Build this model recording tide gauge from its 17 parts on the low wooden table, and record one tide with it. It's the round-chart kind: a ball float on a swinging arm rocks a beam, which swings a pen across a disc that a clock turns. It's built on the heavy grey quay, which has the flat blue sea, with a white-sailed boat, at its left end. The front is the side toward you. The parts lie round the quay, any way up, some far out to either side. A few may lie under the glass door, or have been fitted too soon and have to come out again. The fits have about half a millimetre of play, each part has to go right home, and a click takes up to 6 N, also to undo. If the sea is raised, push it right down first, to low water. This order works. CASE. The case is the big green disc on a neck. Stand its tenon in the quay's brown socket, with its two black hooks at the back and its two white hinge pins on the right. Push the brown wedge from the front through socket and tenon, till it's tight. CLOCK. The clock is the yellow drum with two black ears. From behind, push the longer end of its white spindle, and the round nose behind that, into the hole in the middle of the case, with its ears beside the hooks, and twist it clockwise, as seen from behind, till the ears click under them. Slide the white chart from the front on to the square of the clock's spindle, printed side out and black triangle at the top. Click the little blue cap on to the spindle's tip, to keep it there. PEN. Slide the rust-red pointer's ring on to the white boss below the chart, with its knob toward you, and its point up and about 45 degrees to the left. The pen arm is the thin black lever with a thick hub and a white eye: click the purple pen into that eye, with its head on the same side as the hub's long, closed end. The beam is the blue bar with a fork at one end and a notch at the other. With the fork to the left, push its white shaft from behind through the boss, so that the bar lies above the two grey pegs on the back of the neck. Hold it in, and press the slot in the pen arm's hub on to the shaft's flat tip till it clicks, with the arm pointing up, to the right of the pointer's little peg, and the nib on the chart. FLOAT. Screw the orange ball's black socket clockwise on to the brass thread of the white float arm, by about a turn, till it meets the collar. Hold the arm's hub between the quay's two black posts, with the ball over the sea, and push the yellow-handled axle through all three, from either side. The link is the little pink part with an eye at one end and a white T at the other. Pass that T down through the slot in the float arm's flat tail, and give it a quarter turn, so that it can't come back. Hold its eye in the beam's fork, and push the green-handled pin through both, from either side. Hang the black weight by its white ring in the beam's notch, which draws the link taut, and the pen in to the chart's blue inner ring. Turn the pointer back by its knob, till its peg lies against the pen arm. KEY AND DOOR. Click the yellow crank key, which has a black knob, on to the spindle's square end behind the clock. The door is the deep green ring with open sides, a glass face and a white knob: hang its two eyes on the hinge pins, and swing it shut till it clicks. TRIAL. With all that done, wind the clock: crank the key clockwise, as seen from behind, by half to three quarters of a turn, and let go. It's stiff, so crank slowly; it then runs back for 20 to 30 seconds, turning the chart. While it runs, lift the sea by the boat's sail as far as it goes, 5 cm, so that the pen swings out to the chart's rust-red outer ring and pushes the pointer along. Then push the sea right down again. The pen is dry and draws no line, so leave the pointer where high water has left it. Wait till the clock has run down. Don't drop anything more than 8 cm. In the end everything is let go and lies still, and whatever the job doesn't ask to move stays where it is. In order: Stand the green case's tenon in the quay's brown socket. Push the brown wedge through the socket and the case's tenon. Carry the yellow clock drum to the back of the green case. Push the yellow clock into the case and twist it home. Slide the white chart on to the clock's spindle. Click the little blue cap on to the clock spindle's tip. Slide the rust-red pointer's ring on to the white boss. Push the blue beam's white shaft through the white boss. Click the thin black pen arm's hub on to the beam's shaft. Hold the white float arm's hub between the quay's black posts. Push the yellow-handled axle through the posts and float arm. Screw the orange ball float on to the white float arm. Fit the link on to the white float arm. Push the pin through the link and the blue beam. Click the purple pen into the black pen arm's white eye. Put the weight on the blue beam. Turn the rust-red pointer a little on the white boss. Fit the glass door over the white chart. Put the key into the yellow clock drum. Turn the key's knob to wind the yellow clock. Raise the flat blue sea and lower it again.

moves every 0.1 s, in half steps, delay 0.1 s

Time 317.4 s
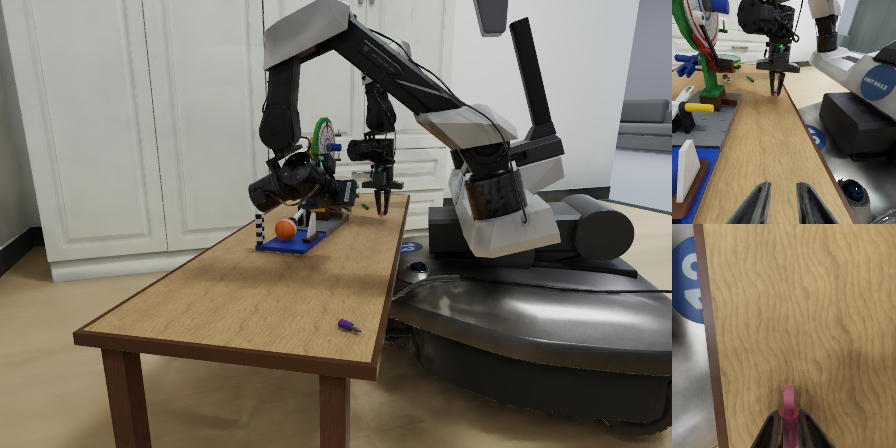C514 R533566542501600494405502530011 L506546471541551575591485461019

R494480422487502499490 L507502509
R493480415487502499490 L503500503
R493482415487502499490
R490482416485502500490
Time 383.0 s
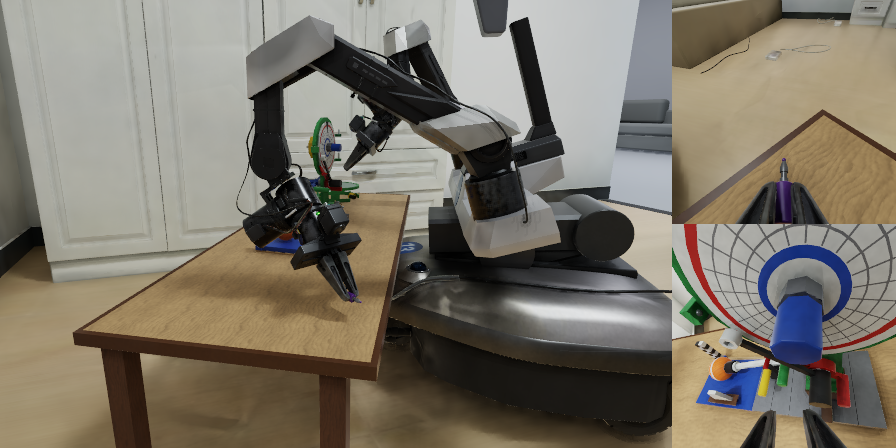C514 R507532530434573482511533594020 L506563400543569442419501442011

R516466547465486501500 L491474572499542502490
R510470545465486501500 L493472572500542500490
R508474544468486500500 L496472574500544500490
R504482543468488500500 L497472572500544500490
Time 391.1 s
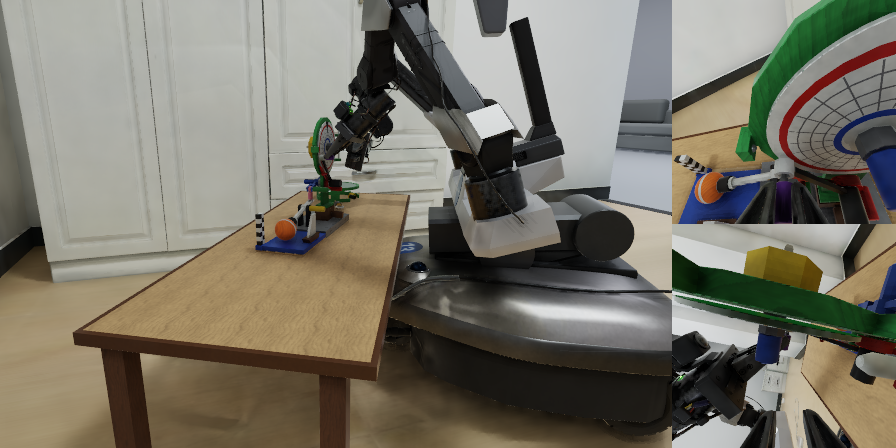C514 R512525541480509402479597513020 L495524522432572515534512593012

hold
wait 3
L495500502
L492500503
L490500504
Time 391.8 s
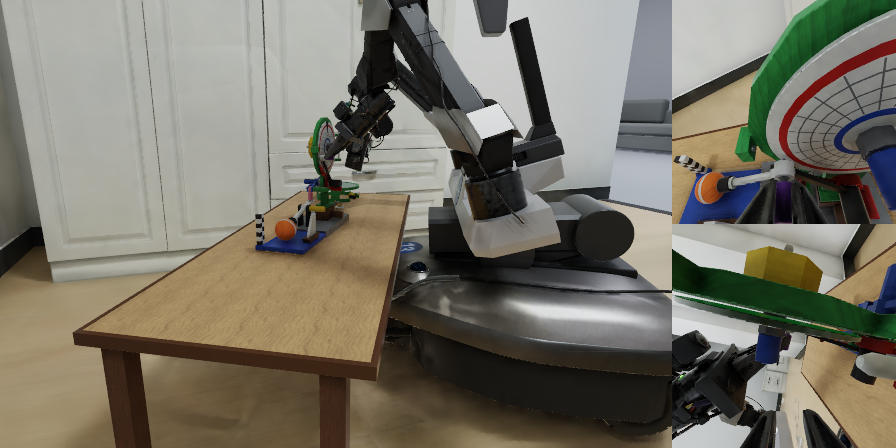C514 R512525541480509402479597513020 L494524522433572516534512593012

L488502504
L491502501
L493502501
L493502501
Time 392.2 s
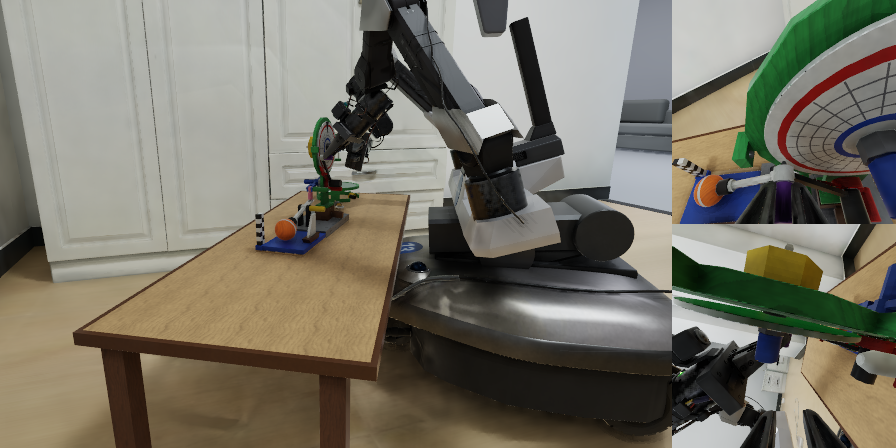C514 R512525541480509402479597513020 L494524522433573515535513593012

L494502500
L493502501
L493502501
L494500500
L494500500
L494502500
L494502500
L494500500
L494500500
L494502500
R529506503509492504500 L498500499
R560512507520482510500 L503498497500500500490
R543498506513488505500 L503498499
R533496513517484511500 L503496499500500500514
R533504520525478514500 L503498499500500500509
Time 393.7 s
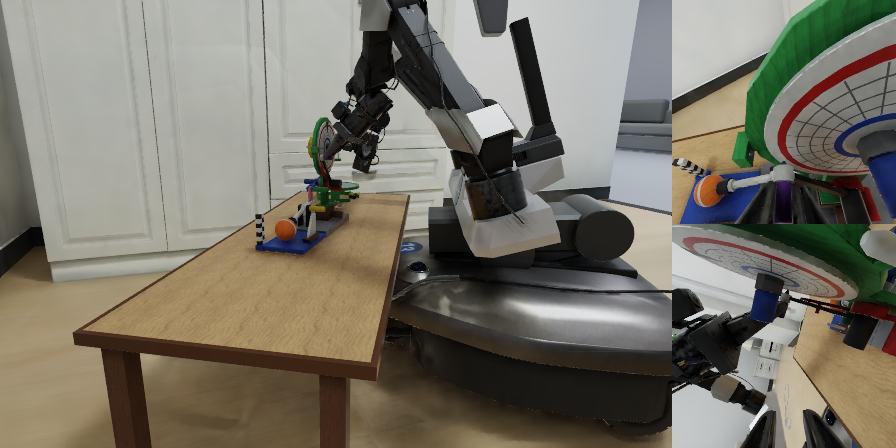C514 R520528542488516402473594519020 L494524522433573515535513593012

R527510524528476511500 L501498498500500500506
R526512527530472512500 L503498499
R520514530528474511506 L521478496
R512516529526476510506 L537458493
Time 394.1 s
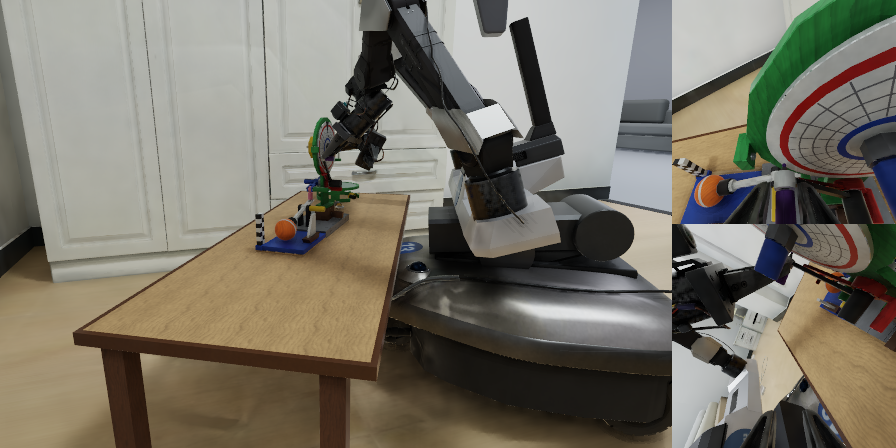C514 R526531546502534406458586530021 L494524522433573515535513593020

R510516528525476512505 L530464499
R509516527525476512500 L516476504
R507516526525476512500 L504492500
R505514526525476514500 L503498499
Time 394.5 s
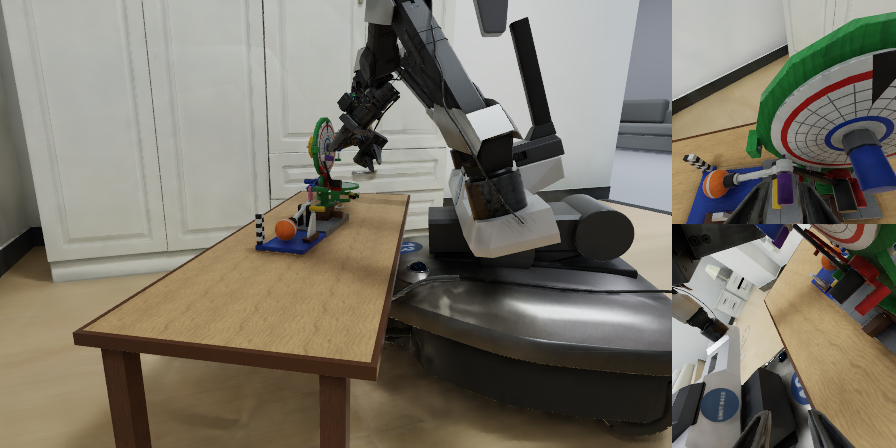C514 R528535551514551415445575536026 L497520521433573515535512593020

R503514525525476514500
R502514527525474514500 L504500500
R500512526524474516505
R498514527525474514505
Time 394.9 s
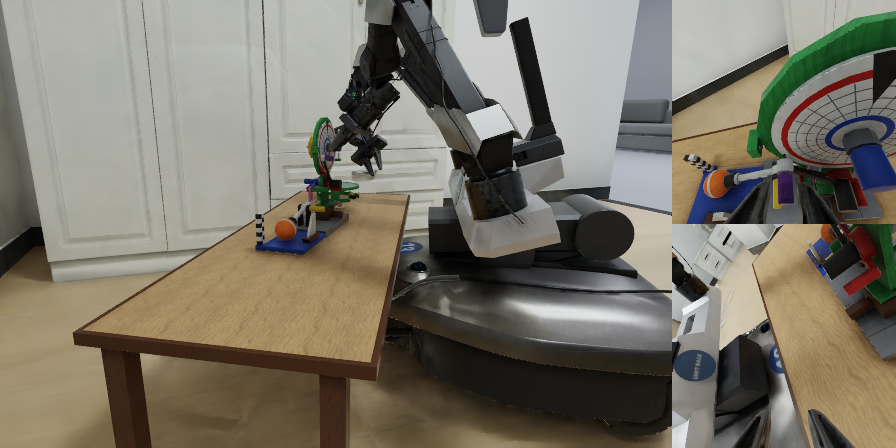C514 R529539557522567429432562538028 L498520521433573515535512593020

R496514526525474514500
R494514526525474514500
R493512527524474516500
R491512527524474516500
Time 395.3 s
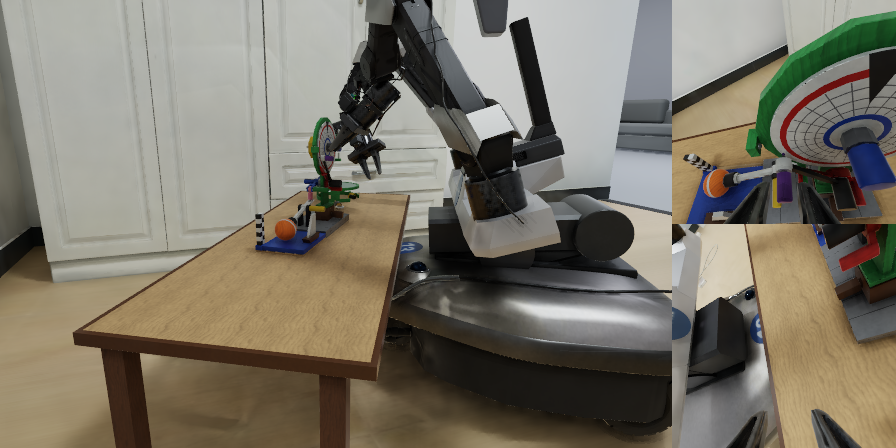C514 R529543564526581447419548535031 L498520521433573516535512593020

R487514527526476517500
R481514527526474517500
R481514527524474516500
R481516527524474516500
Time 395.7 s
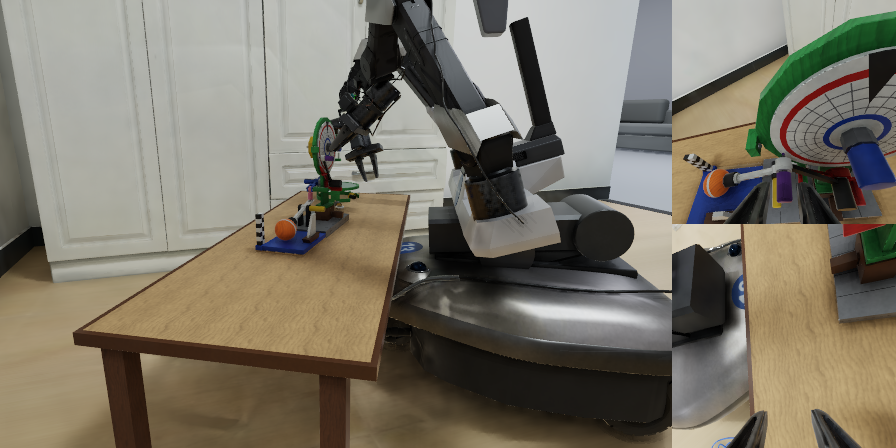C514 R527546570524592468410534527031 L498519521433573516535512593020

R480518529525474514500
R480518529525474514500
R477518530525474514500
R477520530525474514500
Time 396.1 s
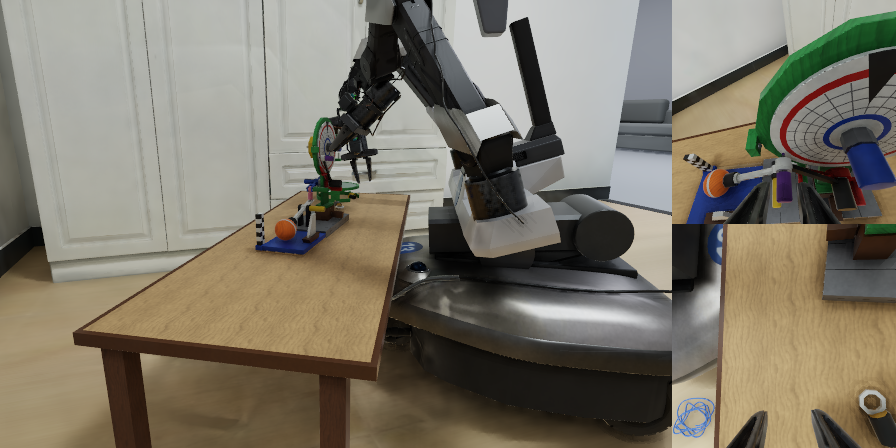C514 R522549577518598489403519515031 L498519521433573516535512593020

R475520531525474512500
R475520531525476512500
R463520533525476512500
R462518530522478511500
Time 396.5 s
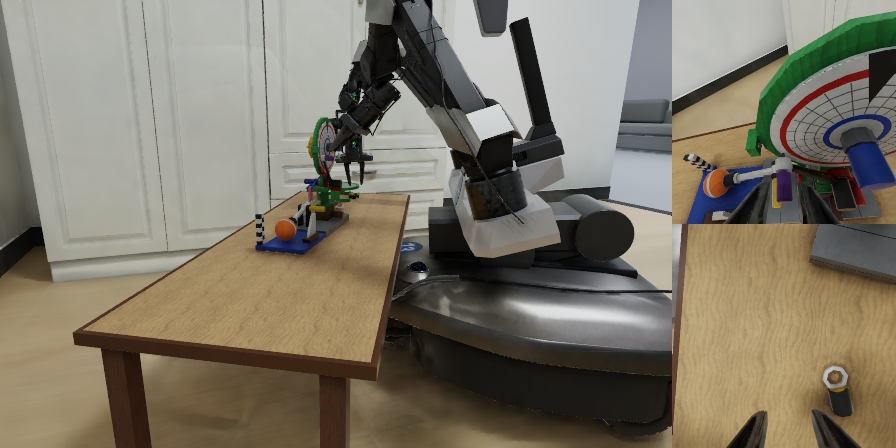C514 R515553585507599510400507500031 L498519521433573516535512593020

R473514519514486508500
R474510516510492506500
R474508516509492504500
R473508513507494503500
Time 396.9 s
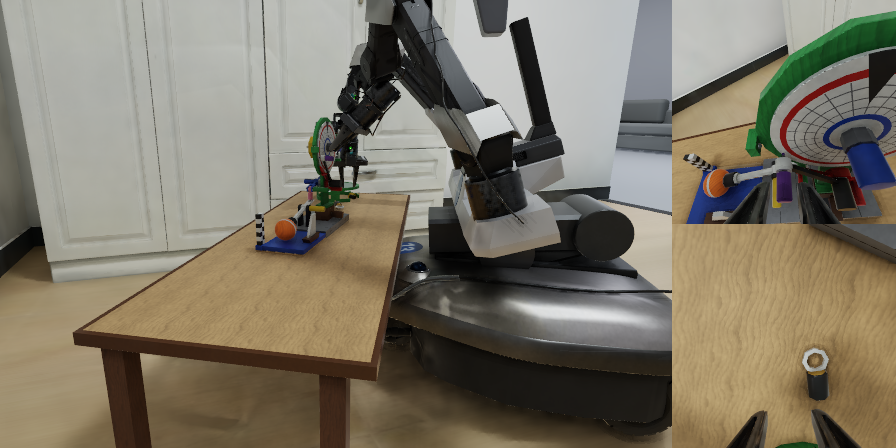C514 R510555589501598520401503490031 L498520521433573516535512593020

R478506511505496504500
R483506510503496503500
R485504511504496501500
R485504511506498502500
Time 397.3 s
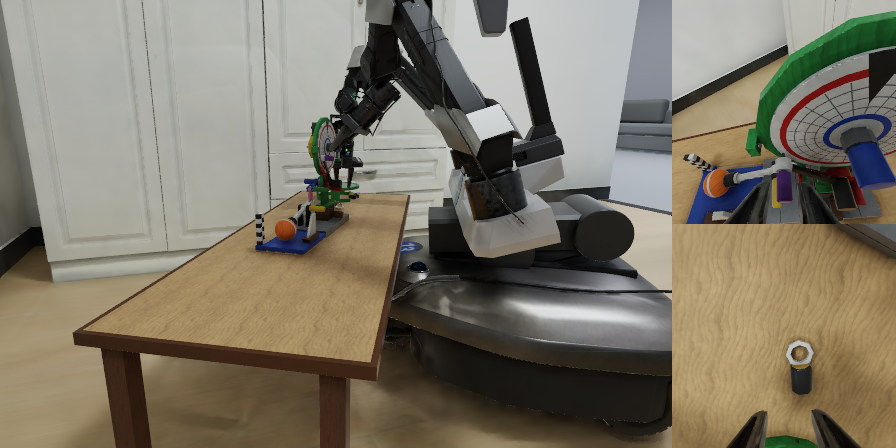C514 R506556590498597523401501486031 L498520521433573516535512593020

R487504510
R487504510504498501500
R491502507
R496502505
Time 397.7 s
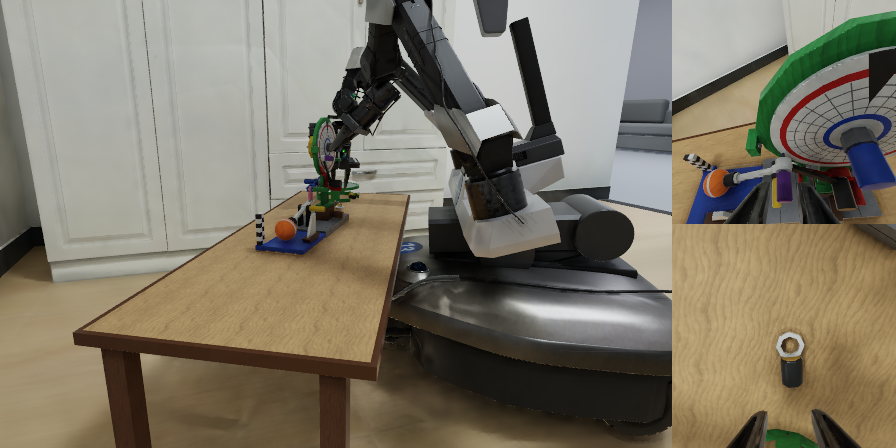C514 R503556592496597526401500485031 L498520521433573516535512593020

hold
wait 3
R499524497500496500500
R499544493498494499500
R504554491497494497500
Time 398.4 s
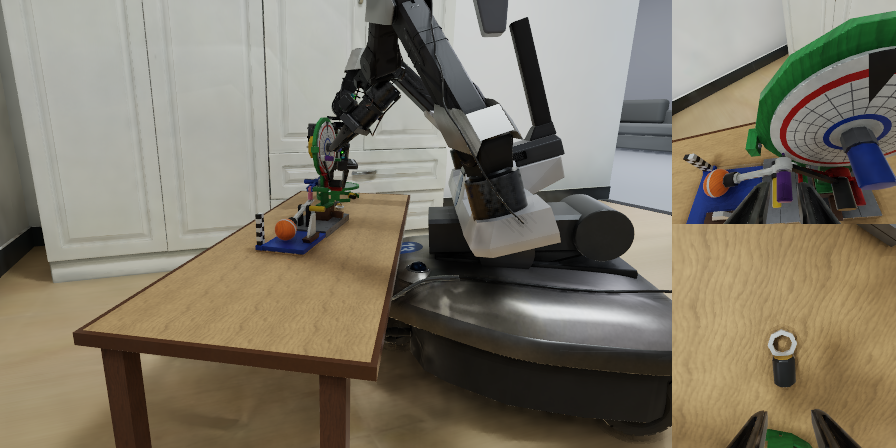C514 R501558592494596526401498483031 L498520521433573516535512593020

R511542494498496495500
R510534497
R507530499499498497500
R504526500
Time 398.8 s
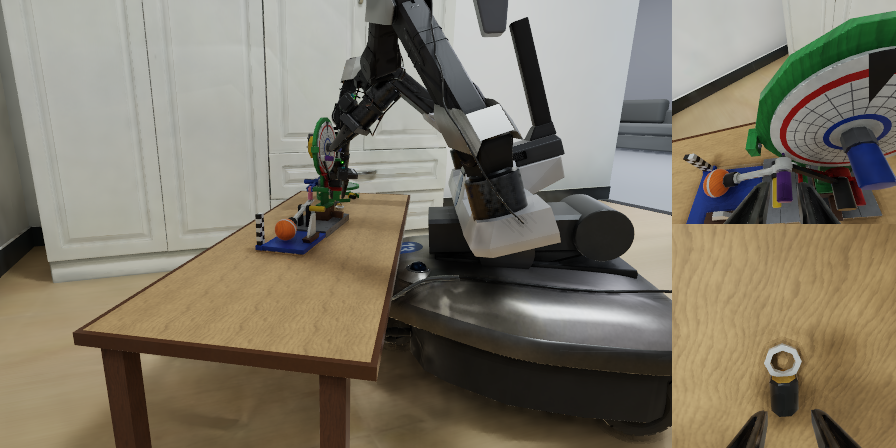C514 R501565591494597525402499481031 L498520521433573516535512593020

R506524500
R504520500
R504520501
R504518501
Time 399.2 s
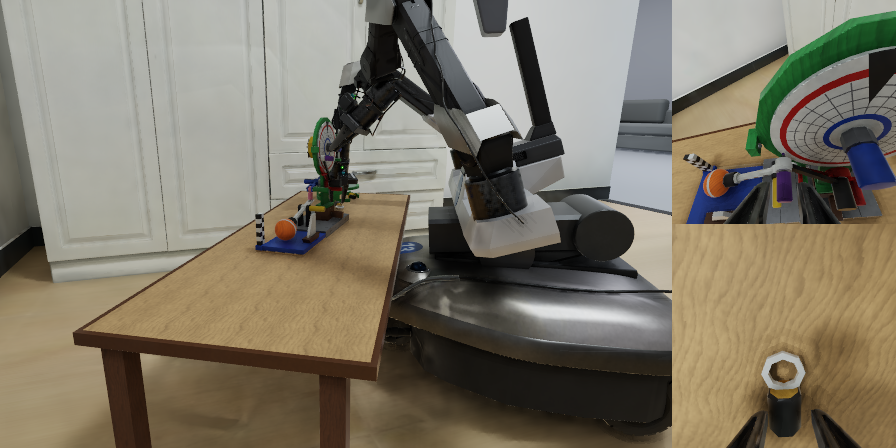C514 R502569591494597525402499480031 L498520521433573516535512593020

R503518503
R504514501
R504508501499498497469
R504504500500498500469
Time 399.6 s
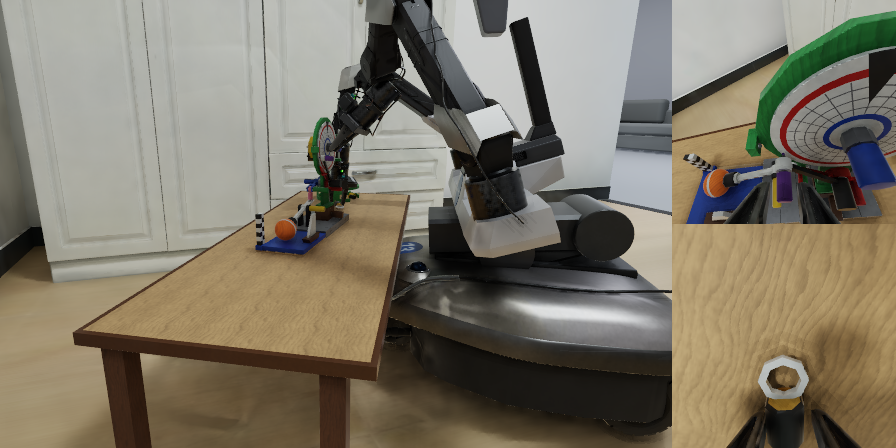C514 R502571592495597525402500480026 L498520521433573516535512593020

R503502499500500500479
R503500499500500500479
R503500499498500499479
hold
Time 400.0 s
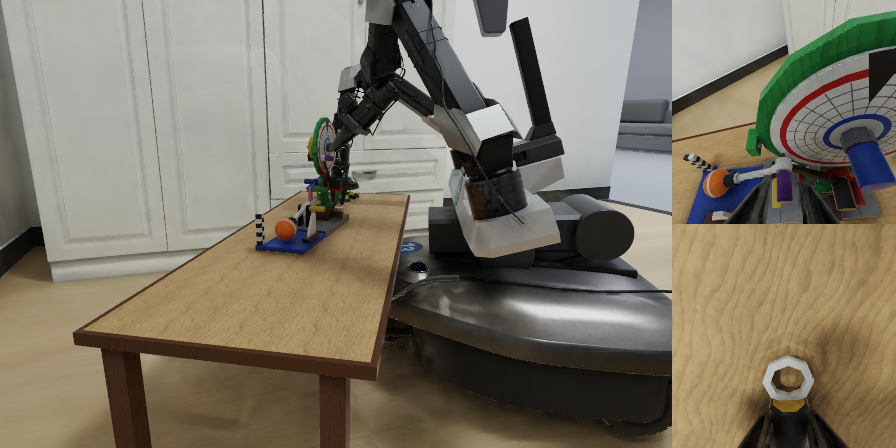C514 R502571592494597525402500479022 L498520521433573516535512593020

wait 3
R498478495496502500490 L524512510507496509500
R497456492491502501490 L549526517515490517500
R493460495495502502490 L545526516509496510500
R482464491485504505490 L538536528506500507500
R482468480473506504490 L530536544513492512500
